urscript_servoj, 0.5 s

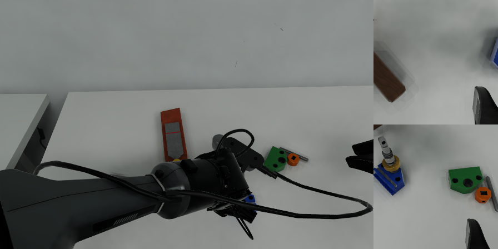R joints -22 83 -42 63 55 -112, 313 -258 161, 50 58 -64, 76 -65 0, 27. L joints -55 110 -73 25 42 -34, 293 -13 68, 37 -7 -93, -59 -79 -17, 15. Camera 25 29 580, 67 2 -74, -2 -100 -5
servoj([-0.3836, 1.4496, -0.7310, 1.1042, 0.9635, -1.9534]) # right
rq_move(186) # right
servoj([-0.9600, 1.9223, -1.2729, 0.4442, 0.7324, -0.6010]) # left
rq_move(216) # left

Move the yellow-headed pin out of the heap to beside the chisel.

rq_move(188) # right
servoj([-0.8668, 1.8973, -1.2285, 0.4216, 0.8029, -0.0750]) # left
rq_move(217) # left
